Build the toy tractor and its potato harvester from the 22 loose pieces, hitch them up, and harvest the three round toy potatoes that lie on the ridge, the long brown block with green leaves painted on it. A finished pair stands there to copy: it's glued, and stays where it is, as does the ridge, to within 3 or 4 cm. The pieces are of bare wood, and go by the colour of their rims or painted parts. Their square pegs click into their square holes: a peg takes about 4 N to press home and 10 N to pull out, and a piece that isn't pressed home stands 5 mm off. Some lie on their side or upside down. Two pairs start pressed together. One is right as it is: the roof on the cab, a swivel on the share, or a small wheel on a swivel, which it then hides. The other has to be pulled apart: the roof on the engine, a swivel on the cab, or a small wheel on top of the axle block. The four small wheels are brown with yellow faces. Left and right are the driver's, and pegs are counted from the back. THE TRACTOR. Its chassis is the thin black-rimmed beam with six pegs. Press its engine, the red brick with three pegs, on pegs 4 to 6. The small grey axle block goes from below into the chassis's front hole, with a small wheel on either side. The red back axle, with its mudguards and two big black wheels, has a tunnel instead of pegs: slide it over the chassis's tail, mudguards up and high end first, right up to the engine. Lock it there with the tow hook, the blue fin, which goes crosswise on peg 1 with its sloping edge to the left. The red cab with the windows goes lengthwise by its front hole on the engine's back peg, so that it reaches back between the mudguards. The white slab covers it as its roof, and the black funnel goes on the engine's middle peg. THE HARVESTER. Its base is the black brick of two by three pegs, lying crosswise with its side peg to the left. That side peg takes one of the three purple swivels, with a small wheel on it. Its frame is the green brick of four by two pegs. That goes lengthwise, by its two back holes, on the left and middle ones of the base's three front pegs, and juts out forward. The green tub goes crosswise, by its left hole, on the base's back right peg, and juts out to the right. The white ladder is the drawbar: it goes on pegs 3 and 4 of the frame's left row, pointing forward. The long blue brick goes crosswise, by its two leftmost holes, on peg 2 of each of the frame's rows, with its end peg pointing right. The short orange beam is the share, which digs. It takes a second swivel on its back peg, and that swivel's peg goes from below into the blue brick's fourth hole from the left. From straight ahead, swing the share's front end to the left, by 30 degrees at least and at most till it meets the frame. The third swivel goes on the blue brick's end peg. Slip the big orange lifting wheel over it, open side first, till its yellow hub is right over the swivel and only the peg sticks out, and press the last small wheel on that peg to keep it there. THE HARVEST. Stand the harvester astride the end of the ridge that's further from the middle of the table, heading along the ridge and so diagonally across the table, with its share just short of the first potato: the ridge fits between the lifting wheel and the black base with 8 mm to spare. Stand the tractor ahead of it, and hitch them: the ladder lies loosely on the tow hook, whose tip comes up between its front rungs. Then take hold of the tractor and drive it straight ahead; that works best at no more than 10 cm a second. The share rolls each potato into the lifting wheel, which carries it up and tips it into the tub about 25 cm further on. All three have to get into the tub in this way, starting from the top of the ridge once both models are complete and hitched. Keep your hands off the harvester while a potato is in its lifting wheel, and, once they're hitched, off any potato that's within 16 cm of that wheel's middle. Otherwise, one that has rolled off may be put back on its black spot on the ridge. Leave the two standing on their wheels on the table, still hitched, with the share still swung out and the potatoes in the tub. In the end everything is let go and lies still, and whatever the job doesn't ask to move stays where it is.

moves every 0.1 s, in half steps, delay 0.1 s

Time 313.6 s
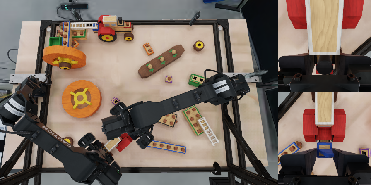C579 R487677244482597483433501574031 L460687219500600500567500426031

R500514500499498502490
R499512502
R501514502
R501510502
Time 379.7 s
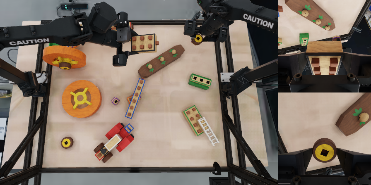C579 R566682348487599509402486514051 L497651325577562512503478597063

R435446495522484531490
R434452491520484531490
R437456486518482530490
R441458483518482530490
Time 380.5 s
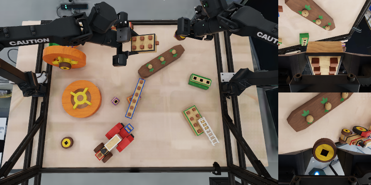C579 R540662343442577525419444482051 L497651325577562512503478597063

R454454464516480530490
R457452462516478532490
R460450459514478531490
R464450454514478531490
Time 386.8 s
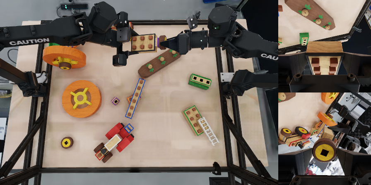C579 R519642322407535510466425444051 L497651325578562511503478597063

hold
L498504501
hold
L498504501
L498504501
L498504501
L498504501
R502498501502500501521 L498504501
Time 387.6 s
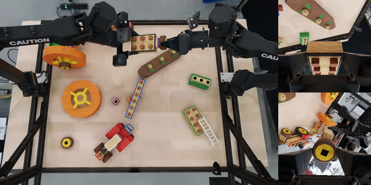C579 R519642322407535509466425444051 L497650325578562511504478597063

R502500501500500500521
R500498500500500500518 L498504501
hold
hold
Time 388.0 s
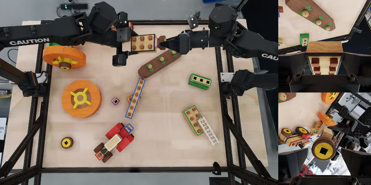C579 R520642322407535510466425444070 L497651325577563511503478598063

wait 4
R511496499
R521492498
R528490498
R528490496
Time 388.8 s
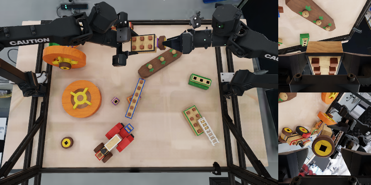C579 R522640322407535510466425444070 L497651325577563511503478598063

R522492496
R536472485
R553450476
R564440467
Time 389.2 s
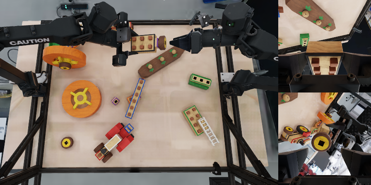C579 R529636320407535510466425444070 L497651325577563511503478598063

R565442463
R543464473
R520482487
R508494494
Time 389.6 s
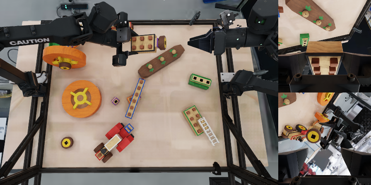C579 R539627315407535510466425444070 L497651325577563511503478598063

R508496494
R508496494
R507496496
R506494495
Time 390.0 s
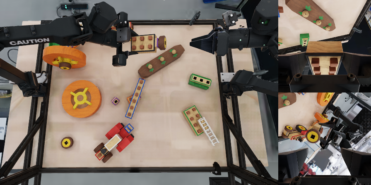C579 R540626314407535510466425444070 L497651325577563511504478598063

R506496495
R506494495
R507494496
R508496494
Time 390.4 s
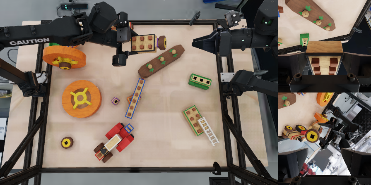C579 R541625313407535510466425444070 L497651325577563511504478598063

R508496494
R507496496
R505496497
hold
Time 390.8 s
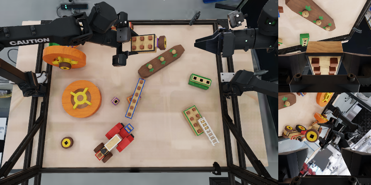C579 R543624312407535510466425444070 L497651325577563511504478598063

hold
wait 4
L507502496
L523508492497498503490
L547516481492498506490
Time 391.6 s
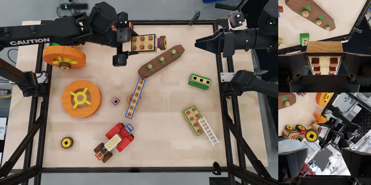C579 R543624312407535510466425444070 L498651325577563511504478598063

L567530470487498509490
L583542458486498511490
L594558444486498513490
L599568431485498514490
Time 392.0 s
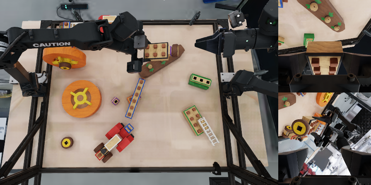C579 R543624312407535510466425444070 L512658318573568507503486599063

L596580422483496514490
L588590413485496514490
L576596410487496515490
L562598410489496516490
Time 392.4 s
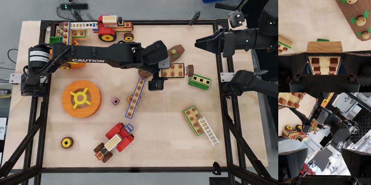C579 R543624312407535510466425444070 L530675302565576502502496600063

L548588416492496512490
L534578427495496509490
L520562445496496507490
L511538468
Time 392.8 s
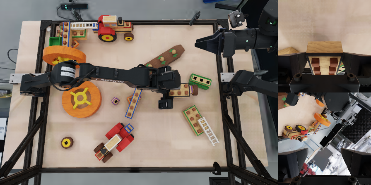C579 R543624312407535510466425444070 L538694284558581500499500600063

L506514487
hold
hold
hold
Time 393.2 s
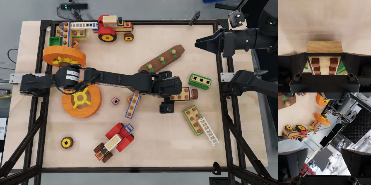C579 R543624312407535510466425444070 L539696283558582500499501600063

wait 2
L499504502
L499508502
L499512502502500501490
L499510502
L499510502502500499490
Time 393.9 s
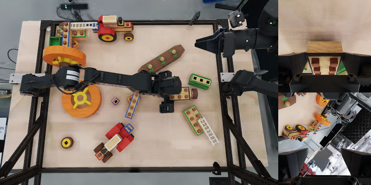C579 R543624312407535510466425444070 L539697283558582501498501600063

L499510502
L500510500501502498490
L499508502
L498508499
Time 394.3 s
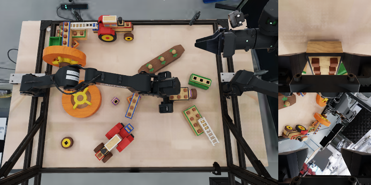C579 R543624312407535510466425444070 L539699283558581501499499600063

L499508502
L498506499
L498506499
L498504499
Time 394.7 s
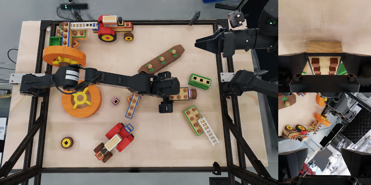C579 R543624312407535510466425444070 L539699283559581501499499600063

hold
hold
L498504499
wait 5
L500500500502500501517
L500500500502500501517
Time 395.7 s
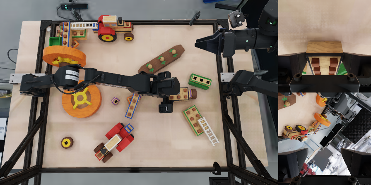C579 R543624312407535510466425444070 L539699283559581501499499600063

L500502500500500500516
hold
hold
hold
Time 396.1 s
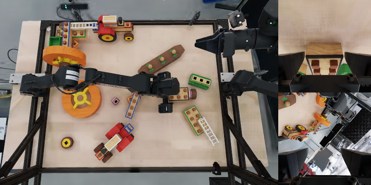C579 R543624312407535510466425444070 L539700284559581501499499600078

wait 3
L481472501
L461446499
L449422497
L448408499
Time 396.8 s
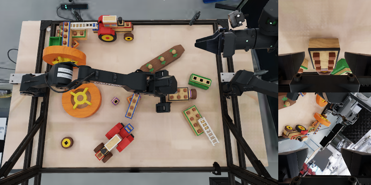C579 R543624312407535510466425444070 L534693284559581501499499600078

L446404501
L446406501
L441408502
L437410502
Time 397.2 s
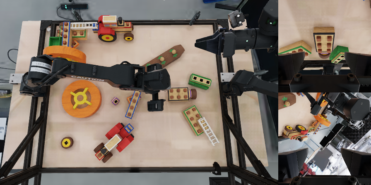C579 R543624312407535510466425444070 L524673284559581501499499600078

L432412503
L430416503
L424420503
L420426502499500502500
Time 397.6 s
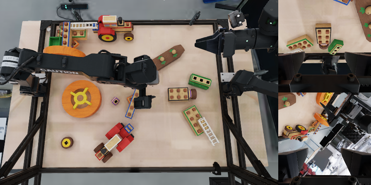C579 R543624312407535510466425444070 L511655284559580501499499600078

L416430502
L413432504
L418444503
L424452503
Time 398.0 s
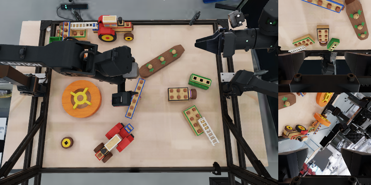C579 R543624312407535510466425444070 L494639285559581501499499600078

L456476502
L487494500
hold
hold
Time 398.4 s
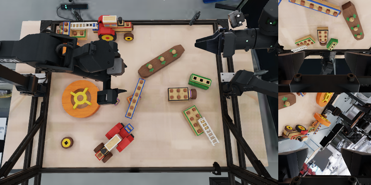C579 R543624312407535510466425444070 L487635285559581501499499600078

hold
L481490501
L434468504
L377444506499500502500
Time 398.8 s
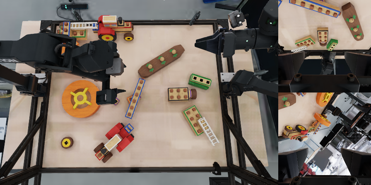C579 R543624312407535510466425444070 L484633285559581501499499600078

L335436508
L322448510
L343468510
L396484505
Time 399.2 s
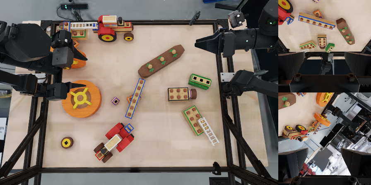C579 R543624312407535510466425444070 L453622287559581501499499600078

L458496502
L492500500
hold
hold
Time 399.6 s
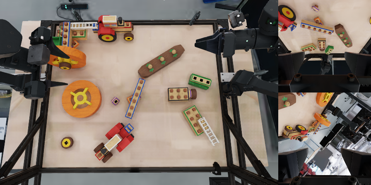C579 R543624312407535510466425444070 L444620288559581501499499600078

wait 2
R498510501499500496500
R490536505497498482500
R485576508496496465500
R486614506495492446500
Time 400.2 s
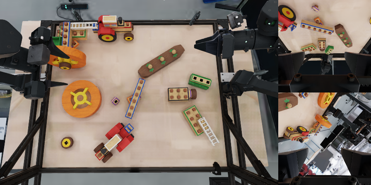C579 R543627312409540508462427443070 L444620288559581501499499600078

R496644499493486431500
R512658489495478419500
R535664475495468411500
R560654466496460407500
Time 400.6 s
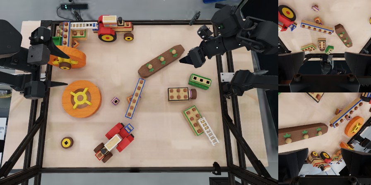C579 R543657311440580496437450440070 L444620288559581501499499600078

R580636463496452407500
R594608463494448408500
R597578468491446416500
R593550475491448424500
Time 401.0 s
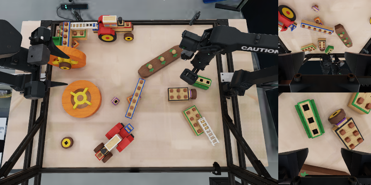C579 R559681303503598482442487420070 L444620288559581501499499600078

R578528483489454436500
R559514492491466452500
R537506496494478471500
R515500500497492489500
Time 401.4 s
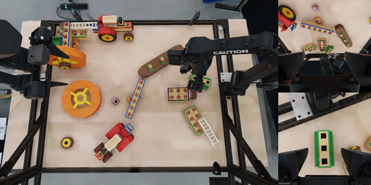C579 R573687300545588483464500407070 L444620288559581501499499600078

hold
hold
hold
hold
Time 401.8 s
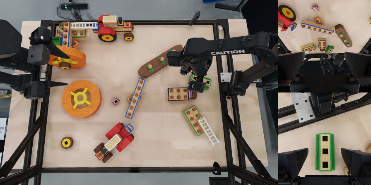C579 R574687300548586483466501406070 L444620288559581501499499600078

R507512498500500500505
R511520497500500500505
R514522496
R511518497
R509518496
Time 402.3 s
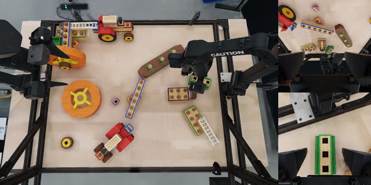C579 R576690300548586483466501406075 L444620288559581501499499600078

R509516496
R507516496
R507514496
R507512496
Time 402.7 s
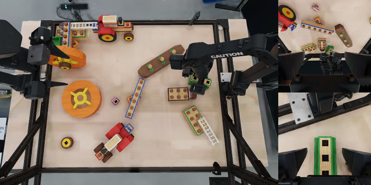C579 R578693299548586484467500406075 L444620288559581501499499600078

R509510498
R506508500
R505508497
R505508497
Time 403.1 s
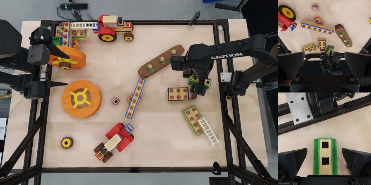C579 R579695299548586483467500406075 L444620288559581501499499600078

R505510497
R504508499
R504510499
R507508498
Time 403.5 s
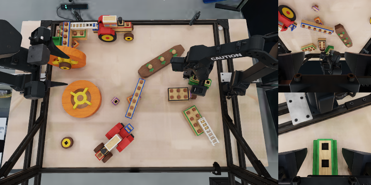C579 R580697298548586483467500406075 L444620288559581501499499600078

R505508497
R507508498
R505508497
R504508499
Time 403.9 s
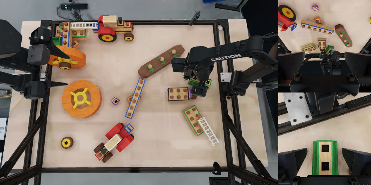C579 R581698298548586484467500406075 L444620288559581501499499600078

R504508499
R502504499500500500460
R502500499500500500460
R502500499500500500460
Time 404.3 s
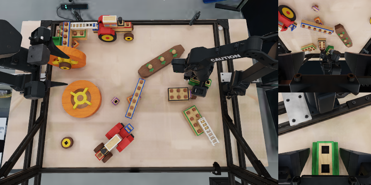C579 R581699298548586484467500406058 L444620288559581501499499600078

R500500500501500498460
R500500500501500498460
R500500500500500500460
hold
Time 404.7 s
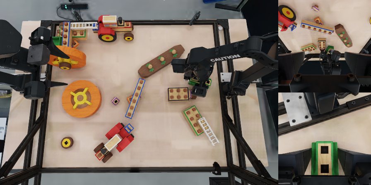C579 R581699298548586484467501406052 L444620288559581501499499600078

hold
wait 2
R493468502501500502490
R484438506502498507490
R461418512507496519490
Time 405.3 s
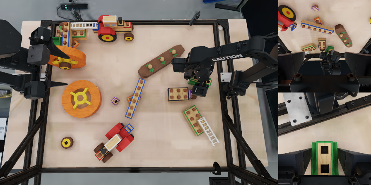C579 R580696298547587484467501406052 L444620288559581501499499600078

R441418516510496530490
R437414515512494537490
R444412513512494537490
R456410508510494536490
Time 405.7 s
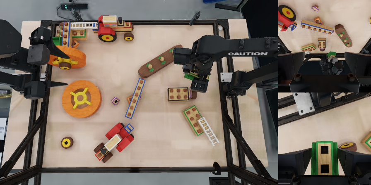C579 R569679301529595491469500405052 L444620288559581501499499600078

R462406508510494536490
R474410505511496534490
R483416501510496530490
R492452500506498516490
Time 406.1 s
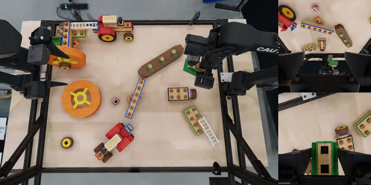C579 R562662302505600498473500404052 L444620288559581501499499600078

R498484499
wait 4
R498500501
R489502501501498504490
R479504502502498507490
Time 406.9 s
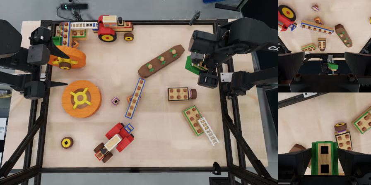C579 R561658302501600500473500404052 L444620288559581501499499600078

R467506505504498509490
R458508507503496511490
R450510508504496516490
R441512508505496518490
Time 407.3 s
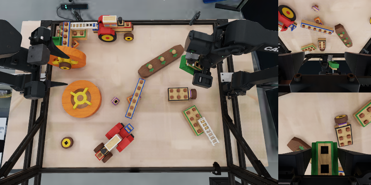C579 R555659303494600502475500403052 L444620288559581501499499600078

R433512507506494521490
R425512507508494523490
R420512504507494525490
R413510504507494527490
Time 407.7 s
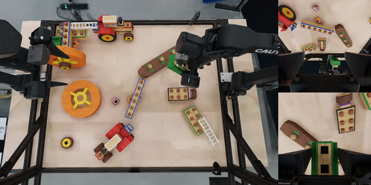C579 R541662304479598506479501402052 L444620288559581501499499600078

R410506503508494529490
R406504500508492529490
R405502497507492531490
R404498495509492534490
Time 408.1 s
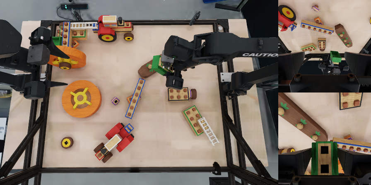C579 R523663304460591509483502401052 L444620288559581501499499600078

R405494491508492536490
R406492487506492535490
R408486486506494535490
R411482482506494537490
